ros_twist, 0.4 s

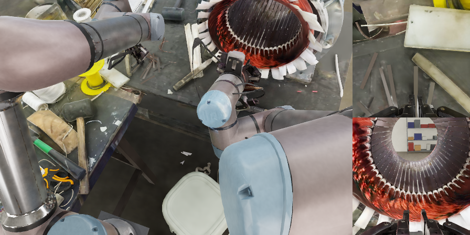R 625 72 125, 89 -8 -45, -10 -99 -2, 20. L 653 490 18, -1 0 -100, 31 95 0, 6. Camera 74 6 758, 42 29 -86, 32 -93 -16

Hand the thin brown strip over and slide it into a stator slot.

right_twist: {linear: {x: -0.124, y: 0.160, z: 0.003}, angular: {x: -0.04, y: -0.06, z: 0.36}}
right_gripper: {position: 0.020}
left_twist: {linear: {x: -0.028, y: -0.142, z: 0.144}, angular: {x: 0.00, y: 0.01, z: 0.08}}
left_gripper: {position: 0.000}
